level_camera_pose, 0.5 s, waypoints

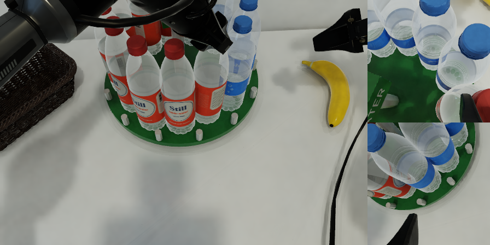R 231 336 359, -53 73 43, 83 34 44, 100. L 35 327 369, 49 80 35, 57 1 -82, 30. Camera 587, -3 84 54, 100 4 0
R558584340447573543583534544100 L509582342549580535557501418030

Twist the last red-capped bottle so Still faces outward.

L511575341564575515521502402019
